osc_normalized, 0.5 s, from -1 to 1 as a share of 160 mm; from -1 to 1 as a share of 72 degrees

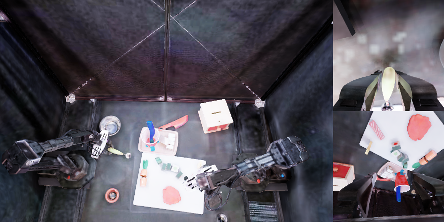R -52 -134 232, 23 12 -97, -50 87 -1, 63. L 105 295 26, -5 -27 -96, 97 -26 2, 22. Camera -212 3 1242, 42 -1 -91, 2 -100 2

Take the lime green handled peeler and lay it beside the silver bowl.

[0.000, 0.000, 0.000, 0.000, 0.000, 0.000, -0.99, -0.001, 0.003, 0.000, -0.002, 0.003, 0.004, 1.00]
